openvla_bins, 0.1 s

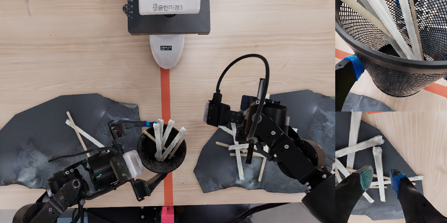R 180 19 675, 13 3 99, 17 -99 0, 23. L -11 68 622, 87 -35 35, 38 93 -1, 85. Camera 706, 0 -1 -100

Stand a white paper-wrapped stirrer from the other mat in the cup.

128 128 131 128 128 128 63 128 128 128 128 128 128 121
